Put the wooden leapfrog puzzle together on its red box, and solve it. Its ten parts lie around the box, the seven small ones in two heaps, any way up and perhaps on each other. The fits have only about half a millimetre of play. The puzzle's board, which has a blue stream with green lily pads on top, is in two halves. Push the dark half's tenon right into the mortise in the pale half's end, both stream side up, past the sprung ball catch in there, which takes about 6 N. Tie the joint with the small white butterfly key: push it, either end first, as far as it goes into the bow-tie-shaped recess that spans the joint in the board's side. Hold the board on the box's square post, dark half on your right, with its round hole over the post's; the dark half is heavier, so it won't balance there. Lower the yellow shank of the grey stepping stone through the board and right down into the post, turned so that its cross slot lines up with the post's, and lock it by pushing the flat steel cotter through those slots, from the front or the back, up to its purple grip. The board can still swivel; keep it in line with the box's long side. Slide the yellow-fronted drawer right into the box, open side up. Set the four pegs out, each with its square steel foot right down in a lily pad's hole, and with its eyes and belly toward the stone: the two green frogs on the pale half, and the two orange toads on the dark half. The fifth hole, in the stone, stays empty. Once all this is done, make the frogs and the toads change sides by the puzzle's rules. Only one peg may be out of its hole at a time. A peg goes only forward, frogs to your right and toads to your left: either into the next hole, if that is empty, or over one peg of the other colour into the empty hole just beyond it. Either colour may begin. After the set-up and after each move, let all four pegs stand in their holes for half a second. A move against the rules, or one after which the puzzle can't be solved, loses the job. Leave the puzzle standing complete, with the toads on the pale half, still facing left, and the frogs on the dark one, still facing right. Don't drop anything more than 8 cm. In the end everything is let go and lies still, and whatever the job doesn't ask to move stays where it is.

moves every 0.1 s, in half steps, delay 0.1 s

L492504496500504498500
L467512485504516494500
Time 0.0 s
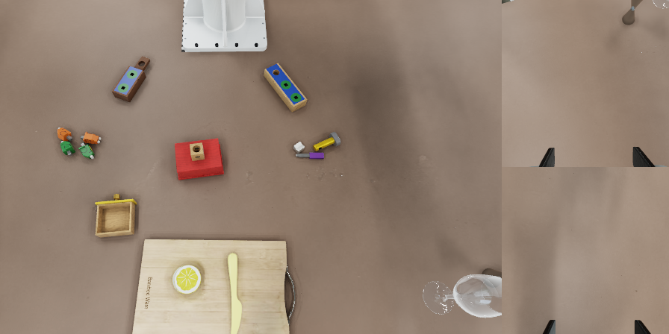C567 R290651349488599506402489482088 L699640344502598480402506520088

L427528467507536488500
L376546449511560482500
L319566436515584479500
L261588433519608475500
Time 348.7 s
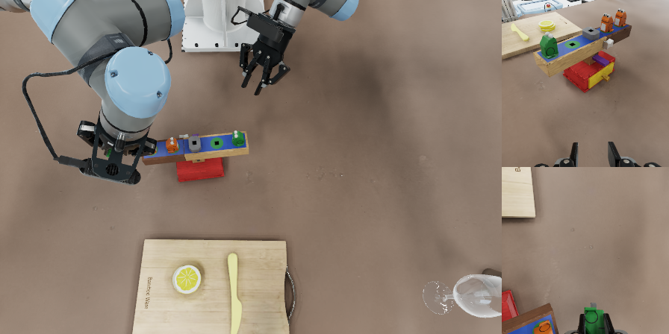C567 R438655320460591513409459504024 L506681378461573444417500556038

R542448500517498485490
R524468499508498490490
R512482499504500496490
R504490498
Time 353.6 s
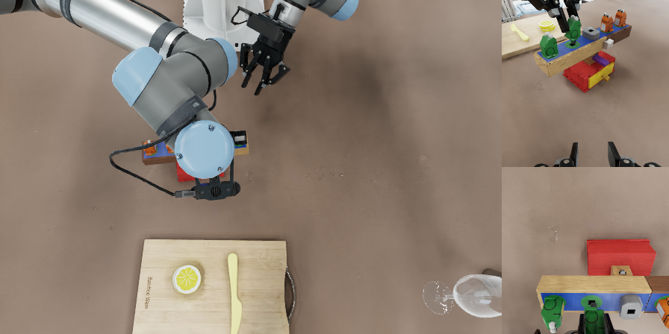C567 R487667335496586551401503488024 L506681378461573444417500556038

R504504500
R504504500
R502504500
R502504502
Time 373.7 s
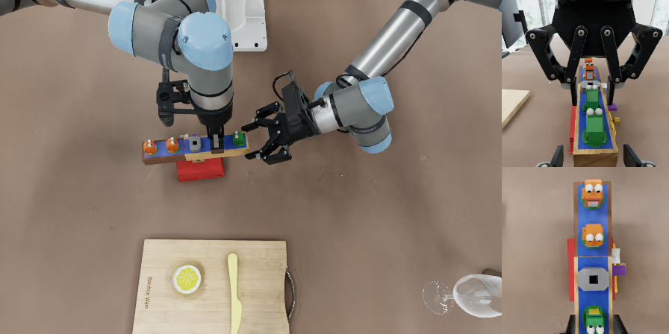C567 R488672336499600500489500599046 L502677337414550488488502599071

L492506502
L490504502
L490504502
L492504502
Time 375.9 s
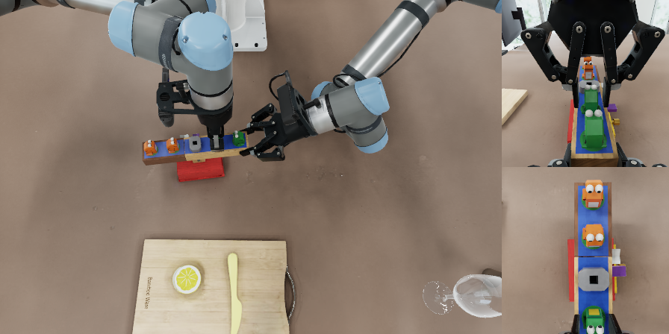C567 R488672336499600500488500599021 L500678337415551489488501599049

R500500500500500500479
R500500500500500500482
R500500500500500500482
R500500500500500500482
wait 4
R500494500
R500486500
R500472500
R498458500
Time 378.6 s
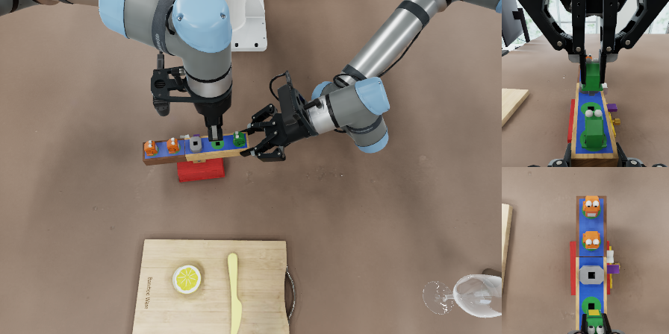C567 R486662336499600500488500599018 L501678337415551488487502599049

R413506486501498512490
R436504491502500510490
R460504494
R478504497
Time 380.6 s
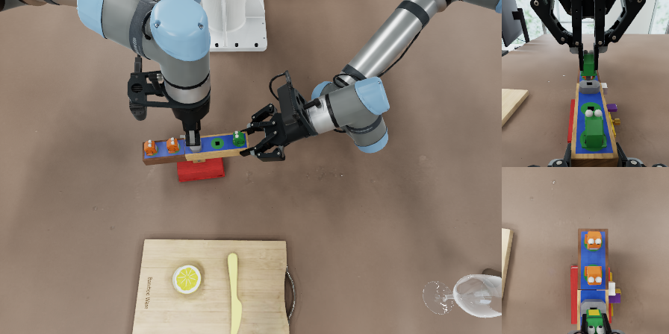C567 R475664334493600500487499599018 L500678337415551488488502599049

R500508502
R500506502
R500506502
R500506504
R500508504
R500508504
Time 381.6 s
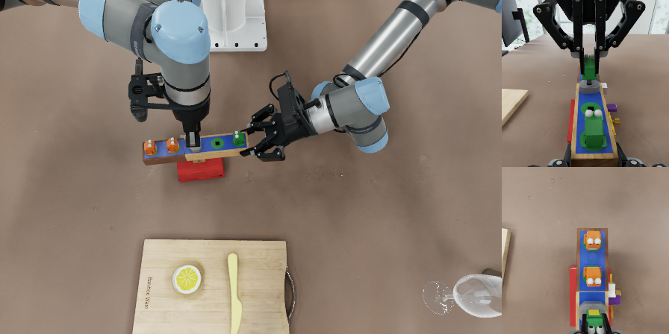C567 R475666334493600501487498599018 L500678337415551488488502599049

R500506500
R500508500
R502508500
R502508500
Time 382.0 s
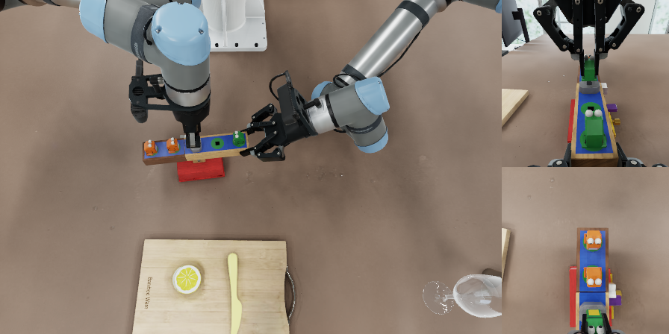C567 R475666334493600501487498599018 L500678337415551488488502599049

R500508500
R500508500
R500508500
R500508500
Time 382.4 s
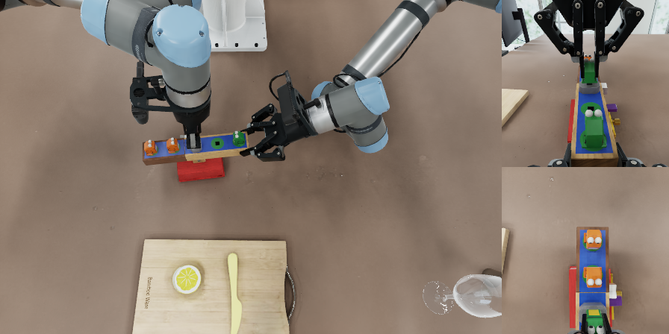C567 R475667334493600501487498599018 L500678337415551488488502599049

R500508500
R500508500
R500508500
R500508500
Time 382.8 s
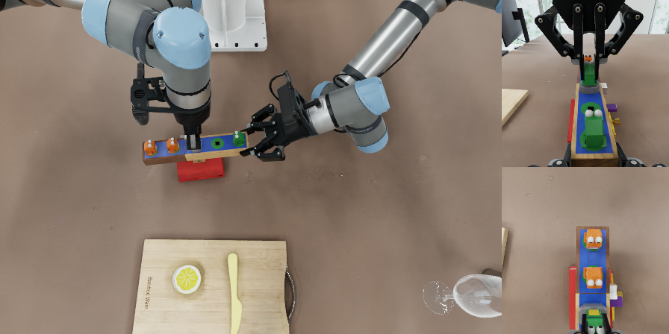C567 R475668334493600501487498599018 L500678337415551488488502599049

R500506500
hold
hold
hold
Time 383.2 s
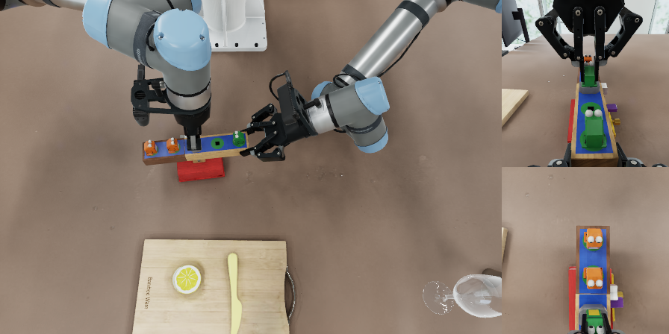C567 R475669334493600501487498599018 L500678337415551488488502599049

hold
R500500500500500498529
R500498500500500498529
R500498500500500498529
R500496500500500500529
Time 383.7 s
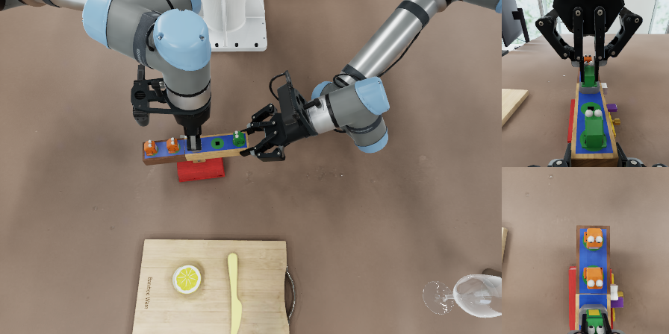C567 R475669334494600501487499599021 L500678337415551488488502599049

R500496500500500500525
R500496500500500500509
R500496500
R502496500
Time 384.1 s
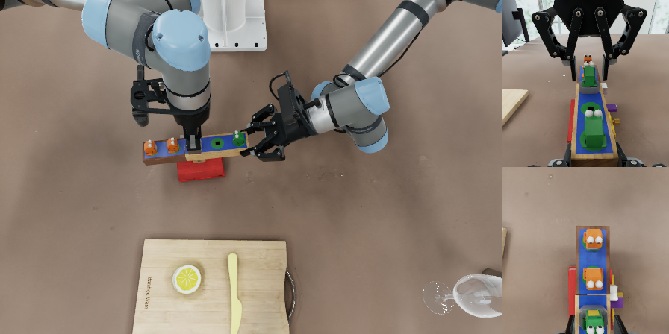C567 R475669334493600501487498599047 L500678337415551488488502599049

R502496500
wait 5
R474510495500500494500
R426524489501502482500
R400532488499502478500
R410528490499502480500
R434520493499502486500
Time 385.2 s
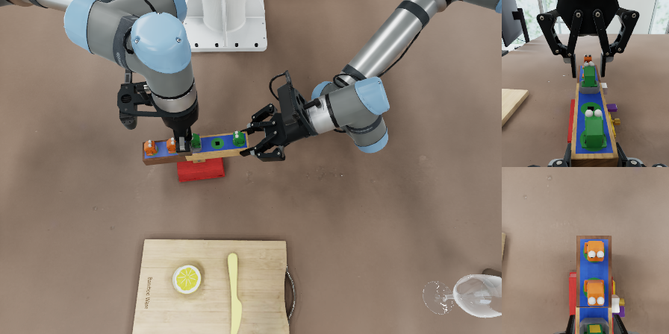C567 R468671333500600501488499599047 L500678337415551488488502599049

R460512498500500492500
R478506499
R488504499
R492504500
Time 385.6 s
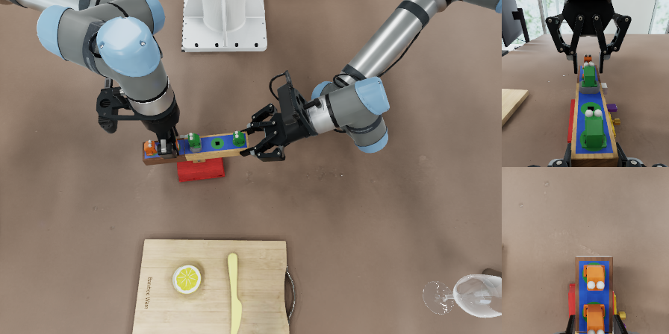C567 R463672333504600501488500599047 L500678337415551488488502599049

R496502500
hold
hold
hold
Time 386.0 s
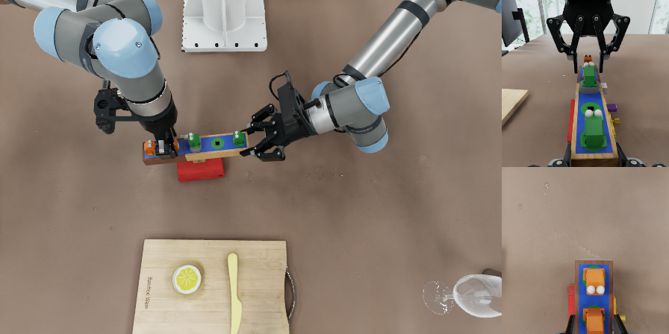C567 R463672333504600501488500599047 L500678337415551488488502599049

hold
R502500500500500500460
R502500500500500500460
R502500500500500500460
hold
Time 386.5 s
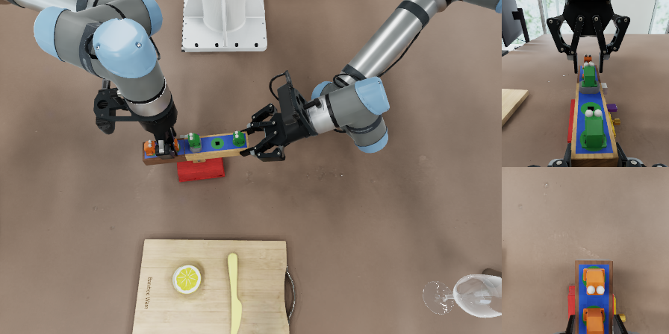C567 R463672333504600501488500599042 L500678337415551488488502599049

R502500500500500500464
R500502500500500500479
R500502502500500500482
R500502502500500500482
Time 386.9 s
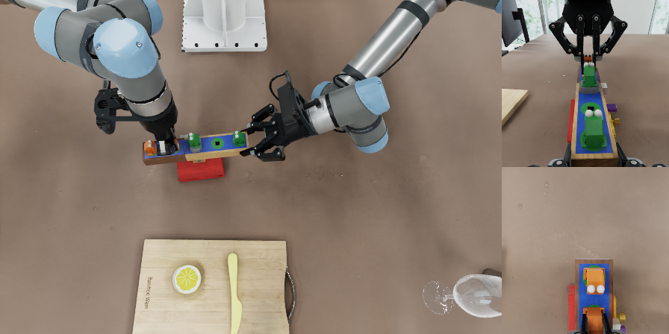C567 R463672333504600501488500599018 L500678337415551488488502599049

R500500502500500500482
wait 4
R500494502
R500486502
R498470502
R498456500
R498460500
R500470500
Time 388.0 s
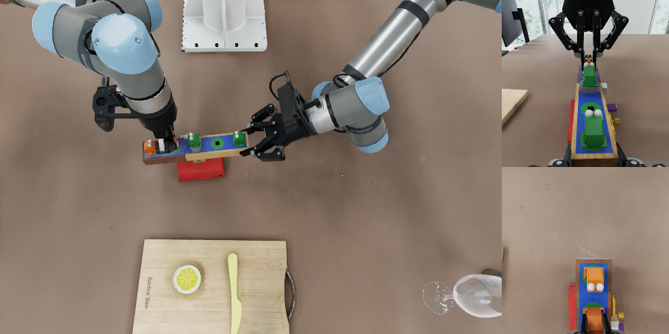C567 R463669333504600501488500599018 L500678337415551489488502599049

R500480498
R500488498
R500492500
R500496500
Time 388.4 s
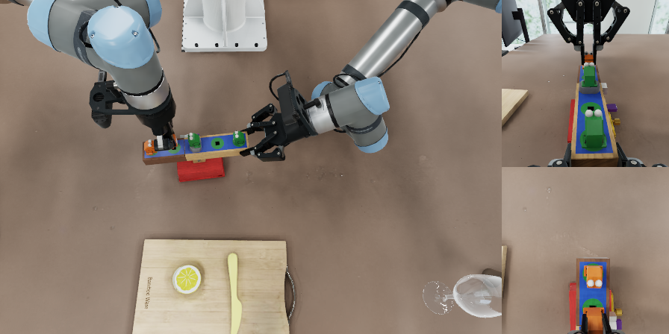C567 R463667333504600501488500599018 L500678337415551489488502599049

hold
hold
hold
hold
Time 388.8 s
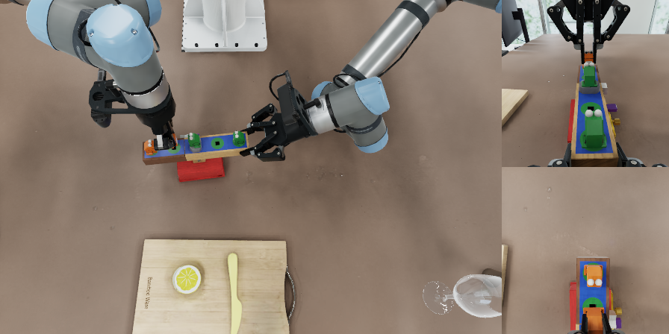C567 R463666333504600501488500599018 L500678337415551489488502599049

hold
R498488500
R498476500
R500470500
R502470500
R508470500
R510474500
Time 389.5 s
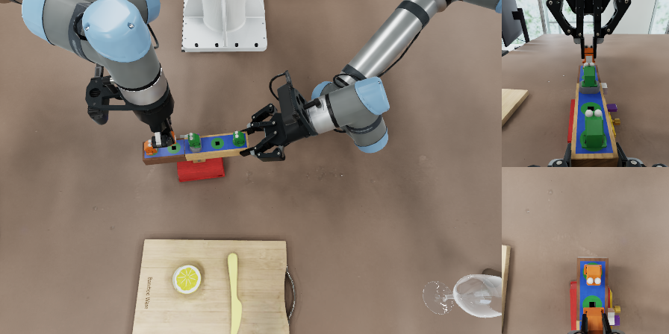C567 R463663333504600501488500599018 L500678337415551488488502599049

R528460503
R546444506
R566426509
R580412512
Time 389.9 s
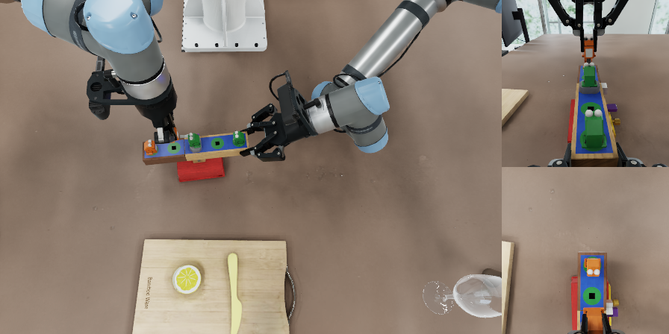C567 R465659333504600501488500599018 L500678337415551488488502599049

R566428509
R548450508
R528470505
R516486503
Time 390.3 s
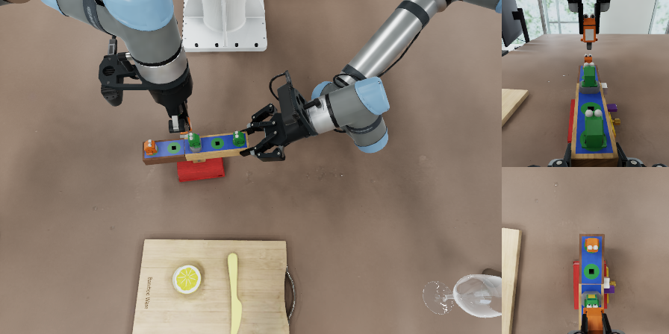C567 R473650334504600501488500599018 L500678337415551488488502599049

R510494502
R506498502
R504500502
hold
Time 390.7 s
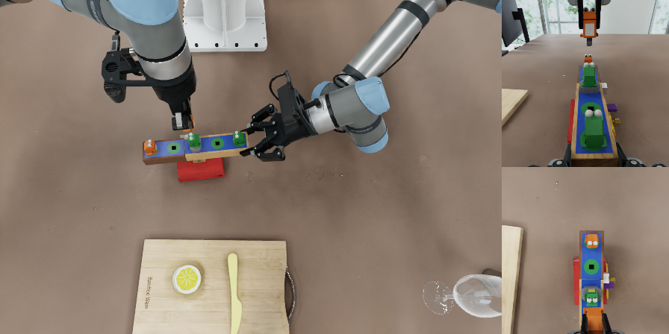C567 R474649334504600501488500599018 L500678337415551488488502599049

hold
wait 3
R526534501
R576598507
R602630512500502498490
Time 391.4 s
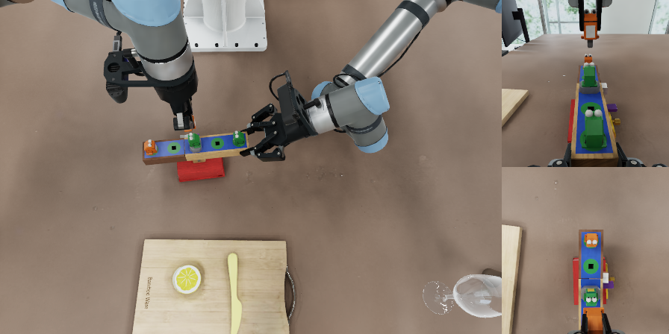C567 R475650334504600501488500599018 L500678337415551488488502599049

R592614512
R566582511
R538546508
R520522503
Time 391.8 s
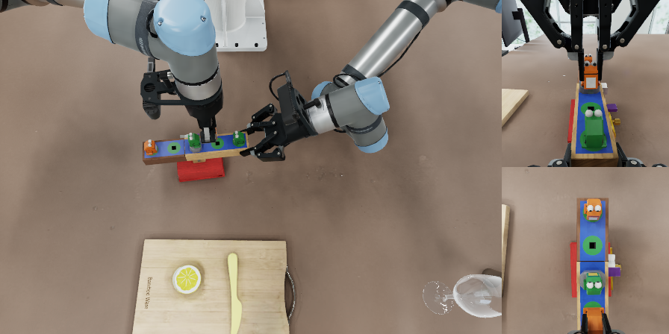C567 R486664336504600501488500599018 L500678337415551488488502599049

R508508500
hold
R496492498
R492490498
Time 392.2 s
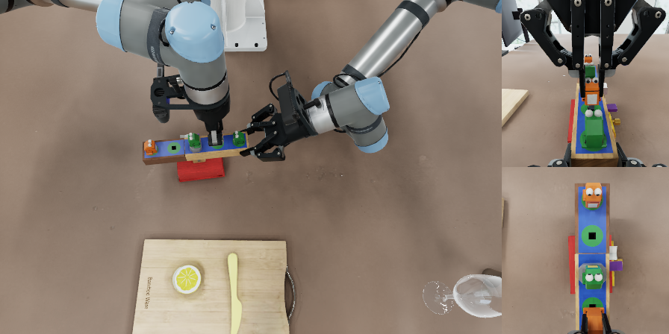C567 R488667336505600501489500599018 L500678337415551488488502599049

R492490498
R492490498
R492494498
R494500500
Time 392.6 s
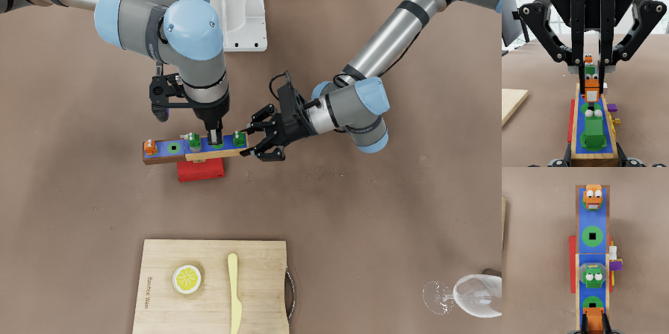C567 R488666336505600501488500599018 L500678337415551488488502599049

hold
hold
hold
hold
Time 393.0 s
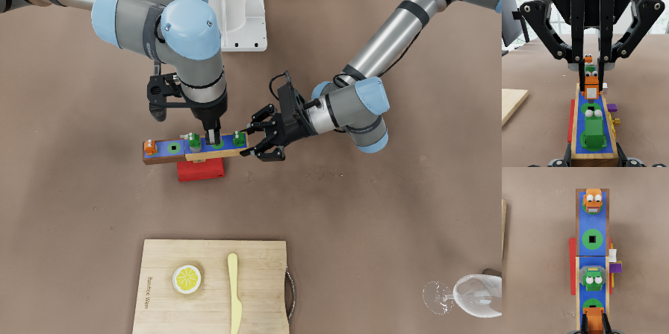C567 R487666336505600501489500599018 L500678337415551488488502599049

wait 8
R502500500
R502502500
R502504500
R500506498
R500506498
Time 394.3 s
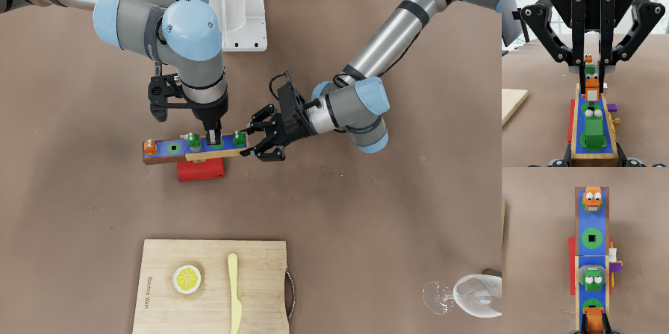C567 R487666336505600501488500599018 L500678337415551488488502599049

R500508500
R500506500
R500504500
R500504500
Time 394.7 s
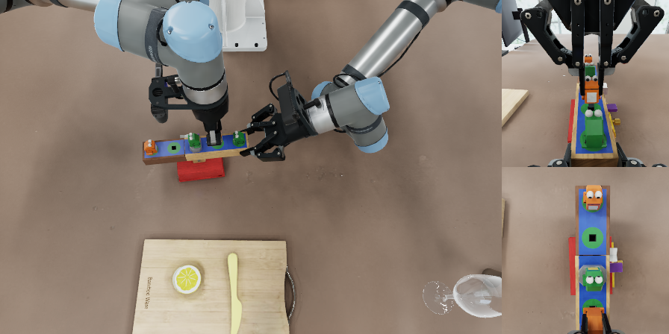C567 R488667336505600501488500599018 L500678337415551488488502599049

R498506500
R500506500
R500506500
R498506500
R498506500
R498506500
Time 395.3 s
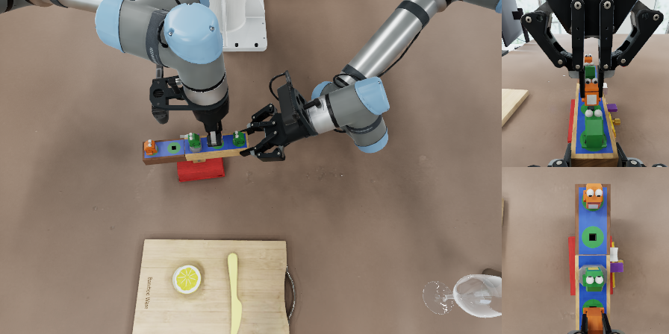C567 R488668336505600501488500599018 L500678337415551488488502599049

R498508500
R498508500
R498510500
R498510500
R500500500
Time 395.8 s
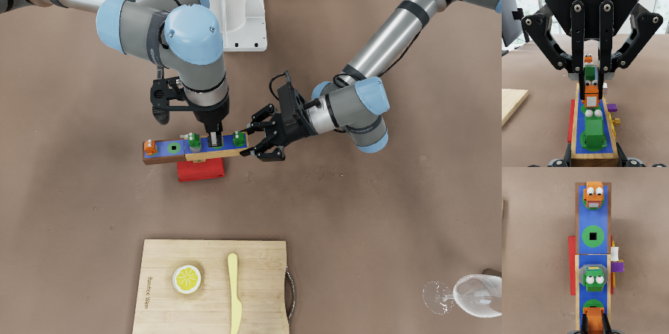C567 R488668336505600501488500599018 L500678337415551488488502599049

hold
hold
hold
hold
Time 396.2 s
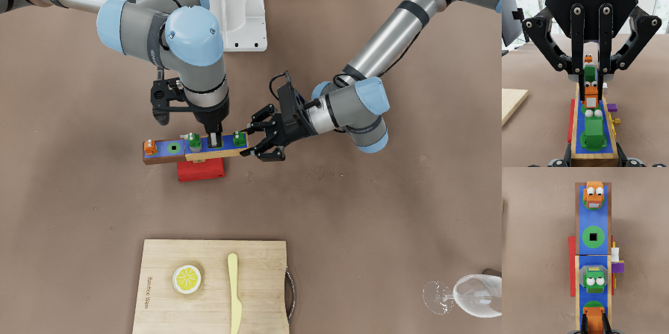C567 R488669336504600501489500599018 L500678337415551488488502599049

hold
hold
hold
hold
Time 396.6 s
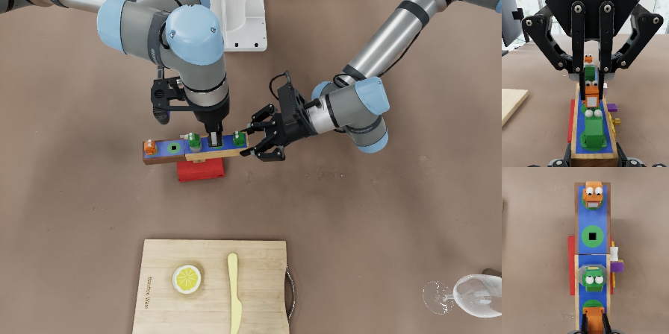C567 R488668336504600501489500599018 L500678337415551488488502599049

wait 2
R500494498
R500486498
R500488498
R500490500
R500494500
hold
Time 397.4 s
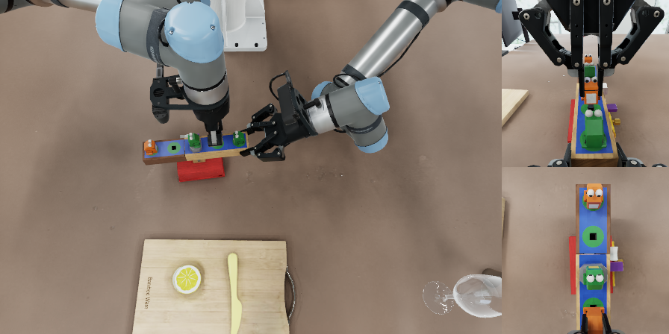C567 R488667336505600501488500599018 L500678337415551488488502599049

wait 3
R498500500
R498502500498500498490
R496504500
R494506500
R494508500
